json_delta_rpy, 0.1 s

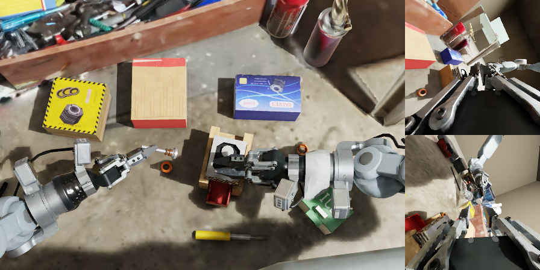R 296 9 222, 19 97 -13, 40 5 92, 31. L 345 134 236, 37 -93 -8, -45 -25 86, 7. Camera 110 67 1177, 26 -3 -97, -13 -99 0

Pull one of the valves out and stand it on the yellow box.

{"right": {"position": {"x": 2.5, "y": -0.9, "z": -3.8}, "rotation": {"roll": -4.0, "pitch": 0.4, "yaw": 0.6}, "grip": 0.32}, "left": {"position": {"x": 10.2, "y": 8.4, "z": -5.7}, "rotation": {"roll": 3.9, "pitch": -0.9, "yaw": -0.5}, "grip": 0.00}}
